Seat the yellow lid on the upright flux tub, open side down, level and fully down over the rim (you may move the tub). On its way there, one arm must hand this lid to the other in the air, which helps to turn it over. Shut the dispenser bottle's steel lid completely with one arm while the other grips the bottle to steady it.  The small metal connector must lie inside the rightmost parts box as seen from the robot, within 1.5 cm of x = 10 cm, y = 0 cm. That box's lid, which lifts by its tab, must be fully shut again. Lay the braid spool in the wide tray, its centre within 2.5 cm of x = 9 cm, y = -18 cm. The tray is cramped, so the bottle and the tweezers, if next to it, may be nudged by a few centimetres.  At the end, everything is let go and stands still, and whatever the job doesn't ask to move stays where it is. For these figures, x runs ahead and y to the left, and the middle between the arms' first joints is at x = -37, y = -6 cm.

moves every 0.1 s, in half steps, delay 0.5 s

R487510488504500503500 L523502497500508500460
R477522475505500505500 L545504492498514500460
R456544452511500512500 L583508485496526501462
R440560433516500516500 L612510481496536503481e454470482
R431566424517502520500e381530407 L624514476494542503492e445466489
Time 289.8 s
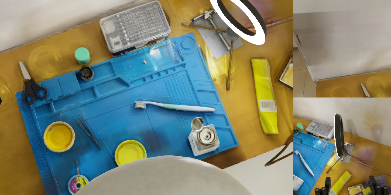C576 R582704323444559558572501569070e616679205 L410736314484560578598499520070e422721188

R429566424517502522500e380518419 L625514474493542505500
R427566426513504520500 L628510479496542503500
R429572426510508515500 L630510479494542501500
R431574430506514513500 L626510479494542503500e466488546
R434578433501522510500e447430463 L626508479496542503500e466488558
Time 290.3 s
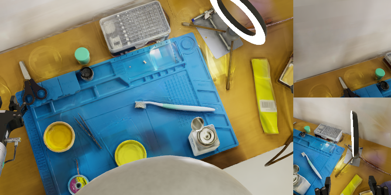C576 R572714312439548563571498570070e602682192 L430738311501562578600500498021e417718185

R434582437494528503500e496404473 L624508478497542504500
R429592428484528498500 L626510479496542503500
R430586434484532498500 L626508481496540501500
R432584438484536496500e504478499 L623506482496540501500
R444564452488526498500e510496501 L593506486496530501500e504494579
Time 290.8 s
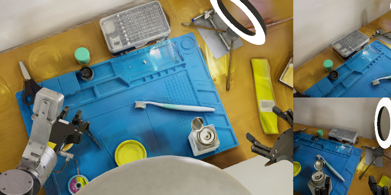C576 R554732294439531573576498564070e574681177 L463741304529567569592501461020e410714192

R456542466492514501500 L565502495500522502500e497490564
R480520485496508499500 L528500502502510502500
R493506495e508502501 L510498501
Re514502504
hold
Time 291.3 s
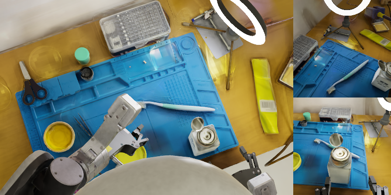C576 R537755279466542584593499538070e573667173 L497744298551570550571499429020e409715210

hold
hold
hold
hold
hold
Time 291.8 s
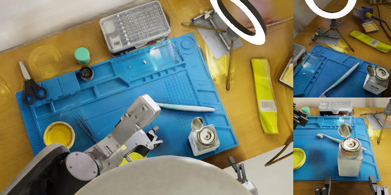C576 R535757277469544585594499534070e573669173 L501745298552571548567500426020e409714216

R498508512494506499500
R495516524490512497500
R491508537494512497500e515534510
R487506539496508499500e526542514
R485502536
R487500535
R492500533e536538521
R493502533e547540526
R486500528
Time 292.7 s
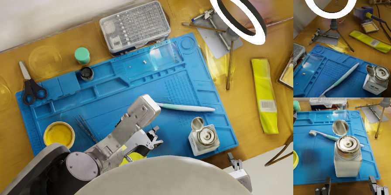C576 R534762282477551583596500527070e574674174 L501745298552571548567500426020e409715216

R490500527
R496500516e524520517
R499498506e526510514
R496498499
hold
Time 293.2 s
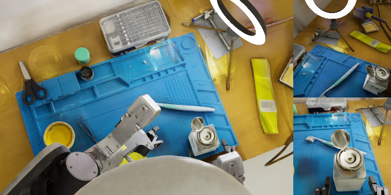C576 R532763289477550583596500527070e580682178 L501745298552571548567500426020e409715216

hold
hold
R500500500500500500492 L519502507510500489492
R500500500500500500492 L541502512519500480492
R500500500500500500484e540510521 L562516504524502473488
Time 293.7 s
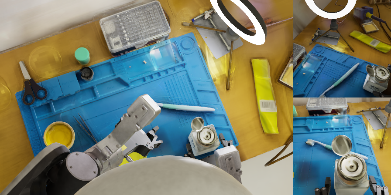C576 R531763291477550584596500527070e583685181 L501745298552571548567500426020e410715216

R500500500500500500484e549512529 L580516509529502464490
R494498501500496500484 L571522510515502476492
R500500500500500500484 L559518514503502490500
R502500500500502500492e532508520 L548496504
R502500500500502500492e537508525 L536488487
R498500500500498500492 L532484472
L531482468
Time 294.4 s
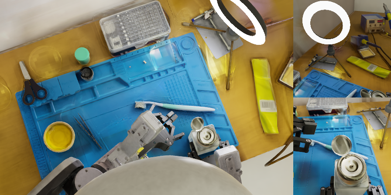C576 R530763291476550583596500527053e589687184 L516746303566544561568500426000e413717211

L531488466
L533496466
Re518506515 L531508466
Re518504515 L529516468
L519520478
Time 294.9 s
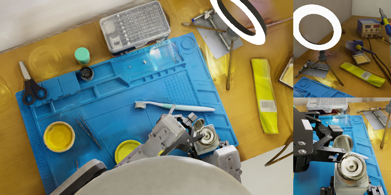C576 R530763291476550583596500527053e592687186 L526743300567542561568500426000e419721212

L510520487
L505520493
L505518493
L503512494
L501508496
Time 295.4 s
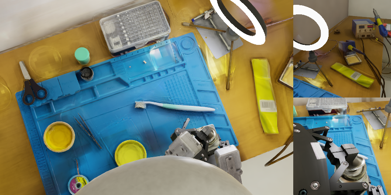C576 R531763291477550583596500527053e594688188 L532745294567542561567500426000e422723210

L495494491497500504500
L490478487
L457478462490504515500
L425490440480508526500
L402504461478510531500
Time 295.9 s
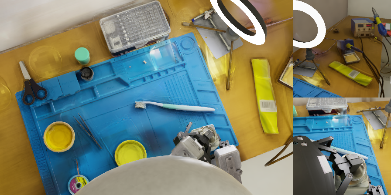C576 R531763291477550583596500527053e594688188 L533747293567541561567500426000e422722209

L391518485477512533500
L384526507479510534500
L383530513479510534500
L383532517479510534500
L381534518479508536500
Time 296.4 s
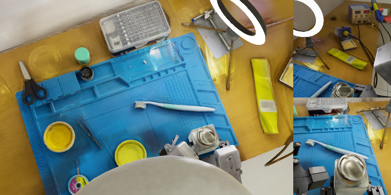C576 R531763291477550583596500527053e594688188 L519747283561561550563500422000e414718209

L383534515479508536500e436402574
L385534517479510534500
L409524518486506526500
L436514512491504519500
L469506502495502509500
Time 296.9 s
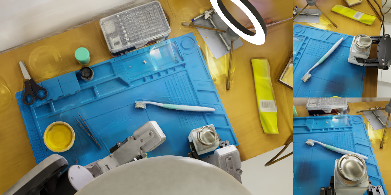C576 R531763291477550583596500527053e594688188 L493754283546583531555500417000e402707217

L487502504
hold
hold
hold
hold
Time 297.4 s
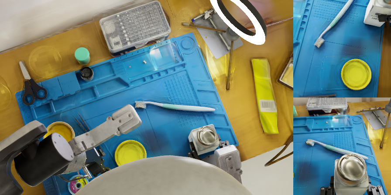C576 R531763291477550583596500527053e594688188 L472761286527595516550500413000e392689230

R500500500500500500518 L513506506500500500522
R500500500500500500518 L526512514500500500522
R500500500500500500513 L553524527500502500516
L570534538
R502498488502500500500 L555538526
R505496476504500501500 L531540510
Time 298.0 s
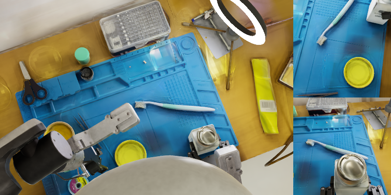C576 R531763291477550583596500527056e594688188 L472762286527595516551500414005e393689233

R512500459504500501500 L512534504e509490521
R513498451506500501500 L504526499e501480520
R512502453504498501500 L495512505
R509502461502498500500e516480502 L498504502
R505502478
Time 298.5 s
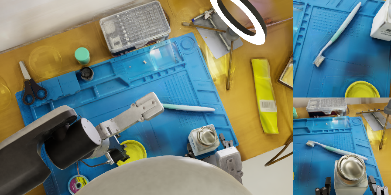C576 R531762290477548584596500526069e595687188 L484769293527595516550500413021e401693241

R499504492 Le499488508
Le499488508
hold
hold
hold
